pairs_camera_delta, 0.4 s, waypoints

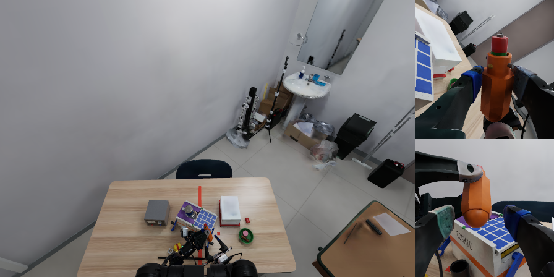R 16 516 937, -41 -85 33, 88 -28 38, 50. L -6 475 940, 76 -53 39, 32 -21 -92, 30. Camera 1222, 2 -70 -71

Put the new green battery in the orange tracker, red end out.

R: position x=-8 y=-17 z=+3 rotation rx=+0.5 ry=-0.2 rz=+0.4 grip=+1 | L: position x=+0 y=+0 z=+0 grip=-30
